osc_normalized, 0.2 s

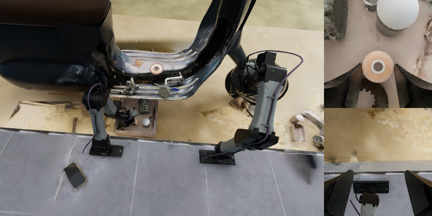R 267 -388 231, 45 -1 -89, -1 -100 1, 87. L 263 228 -197, 19 -72 -67, -96 -27 2, 52. Camera -197 -7 866, 49 2 -87, 6 -100 1

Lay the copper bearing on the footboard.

[0.000, 0.000, 0.000, 0.000, 0.000, 0.000, -1.00, 0.000, -0.002, -0.001, -0.007, -0.002, 0.002, 0.20]
